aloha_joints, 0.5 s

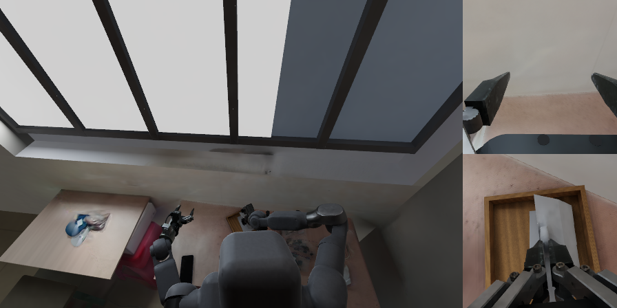R joints 15 57 -81 98 115 -17 45, 515 -23 81, 45 20 -87, 41 -91 0, 8. L joints 69 -79 -56 -106 -3 22 41, 541 336 224, 93 -26 -27, -27 -96 0, 88. Camera -78 39 1299, 71 1 -71, -3 -100 -3
[1.199, -1.386, -0.973, -1.848, -0.051, 0.381, 0.722, 1.00, 0.267, 1.001, -1.409, 1.714, 2.009, -0.304, 0.793, 0.10]

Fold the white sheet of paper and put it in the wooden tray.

[1.199, -1.386, -0.973, -1.848, -0.051, 0.381, 0.722, 1.00, 0.176, 1.110, -1.430, 1.629, 1.977, -0.235, 0.809, 0.00]
